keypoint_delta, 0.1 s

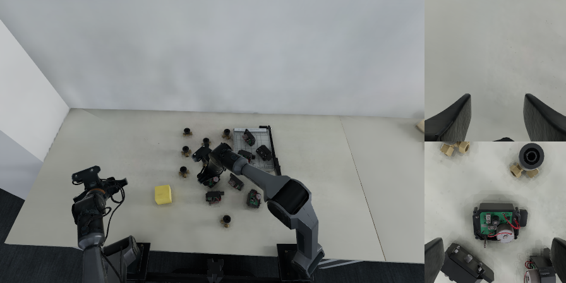R -1 863 404, -13 98 17, 72 -2 69, 93. L -377 759 313, -26 75 61, 92 -1 40, 45. Camera 937, 0 84 54, 100 0 0

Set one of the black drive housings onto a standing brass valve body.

R500500500503500503497500497 L501505497504506495495504492
